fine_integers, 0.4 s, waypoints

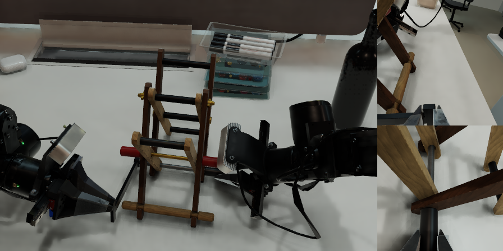R 487 -66 21, 25 81 -54, 94 -7 34, 16. L 367 108 74, -13 -97 -22, -96 7 27, 10. Camera -28 -56 625, 72 7 -69, 10 -100 0
48689,-6565,2135,-16336,-18218,-12228,1579,36689,10806,7371,14145,-12203,8124,965

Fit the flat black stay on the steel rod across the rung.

48686,-6565,2133,-16358,-18217,-12236,0,36570,9506,7288,14163,-12162,8095,0
